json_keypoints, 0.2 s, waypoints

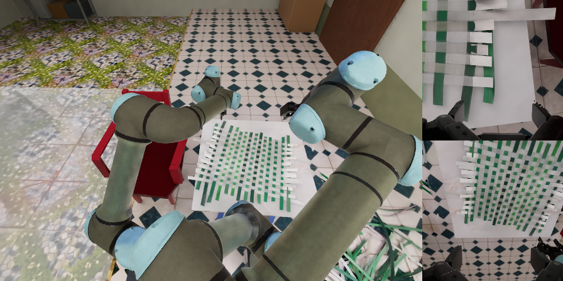R 380 -293 430, 49 1 -87, 2 100 2, 87. L 738 7 79, 2 -2 -100, 18 98 -1, 87. Camera -127 -23 908, 64 4 -77, 4 -100 -1
{"right": {"points": [321.2, -294.3, 534.7, 378.7, -347.0, 429.0, 380.9, -239.9, 431.1]}, "left": {"points": [736.0, 9.2, 198.7, 748.0, 60.1, 78.1, 729.0, -45.7, 79.5]}}

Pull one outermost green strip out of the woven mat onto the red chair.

{"left": {"points": [737.7, -32.8, 161.9, 747.4, 20.0, 41.8, 727.2, -85.6, 41.9]}}
